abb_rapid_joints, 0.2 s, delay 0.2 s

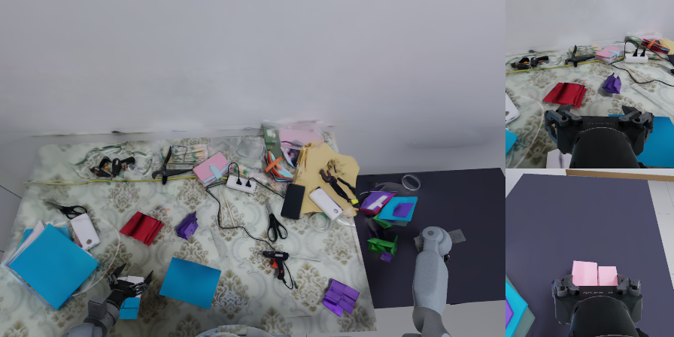R joints -59 34 32 59 103 -24 61, 361 -834 70, 8 -55 -83, -99 -14 -1, 80. L joints 128 -71 -74 -135 -28 30 30, 305 344 212, 79 -22 -57, -27 -96 0, 102. Camera 79 -47 1321, 48 -2 -88, -4 -100 0
T_ROB_R: MoveAbsJ [-58.7,34.2,31.6,59.5,102.6,-23.9,60.5], vmax, fine, tool0;
T_ROB_R: g_MoveTo 80.4;
T_ROB_L: MoveAbsJ [128.4,-70.9,-73.8,-135.2,-28.2,29.9,30.5], vmax, fine, tool0;
T_ROB_L: g_MoveTo 101.8;

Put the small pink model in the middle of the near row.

T_ROB_R: MoveAbsJ [-92.2,21.9,43.6,65.6,103.5,-29.7,30.8], vmax, fine, tool0;
T_ROB_R: g_MoveTo 77.8;
